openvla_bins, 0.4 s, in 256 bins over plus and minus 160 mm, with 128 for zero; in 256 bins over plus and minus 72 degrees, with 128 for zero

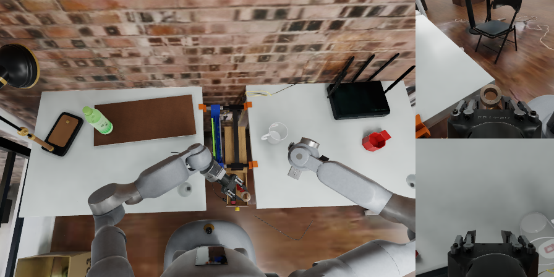R 396 46 1098, 28 -5 96, -89 -39 24, 50. L 159 247 1095, 68 58 45, -57 80 -18, 40. Camera 1148, 0 -31 -95

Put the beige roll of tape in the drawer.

128 128 128 128 128 128 126 125 136 134 136 123 145 0
